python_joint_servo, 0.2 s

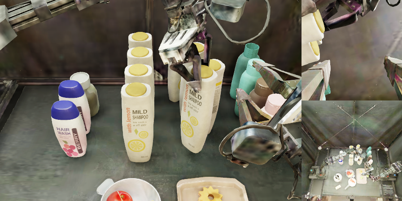R joints 28 -9 50 -93 97 55, 83 -167 281, 90 41 12, -1 -27 96, 52. L joints 22 35 -49 -20 82 43, 151 -101 237, -18 -43 -88, 92 -39 0, 42. Camera -303 -12 577, 75 2 -66, 1 -100 -1
right.servo_j([0.488, -0.157, 0.865, -1.615, 1.697, 0.958])
right.gripper.move(0.052)
left.servo_j([0.378, 0.617, -0.855, -0.353, 1.438, 0.755])
left.gripper.move(0.042)

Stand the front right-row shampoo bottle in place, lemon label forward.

left.servo_j([0.360, 0.592, -0.938, -0.330, 1.516, 0.688])
left.gripper.move(0.000)
